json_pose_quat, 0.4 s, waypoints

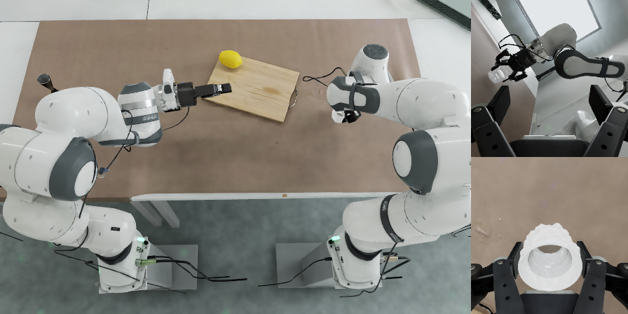R 447 -388 35, 0 0 -100, -95 -33 0, 64. L 419 19 249, 10 -99 9, -50 3 86, 84. Camera -194 20 1148, 39 -1 -92, -2 -100 1
{"right": {"position": [0.447, -0.388, 0.035], "rotation": [0.000, 0.814, -0.580, 0.001], "gripper": 0.064}, "left": {"position": [0.419, 0.019, 0.249], "rotation": [0.704, 0.658, -0.140, 0.228], "gripper": 0.084}}

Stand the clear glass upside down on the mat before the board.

{"right": {"position": [0.443, -0.329, 0.108], "rotation": [-0.137, 0.806, -0.572, -0.062], "gripper": 0.024}, "left": {"position": [0.419, 0.020, 0.249], "rotation": [0.703, 0.659, -0.140, 0.228]}}
